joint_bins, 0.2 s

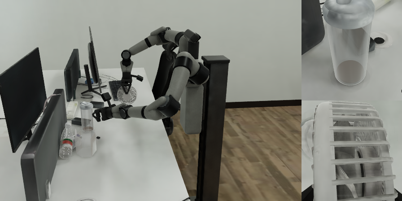R joints -83 71 -93 -80 -73 -61 -7, 364 -421 145, 1 0 -100, 13 99 0, 54. L joints -39 42 -65 -106 47 1 3, 533 -44 149, 59 -76 -29, -79 -61 0, 89. Torso joints 600. Base. Camera 465 1736 864, -11 -93 -34, -99 12 0

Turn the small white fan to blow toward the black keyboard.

128 128 128 128 128 128 128 146 128 128 128 128 127 128 128 253 128 128 128 128
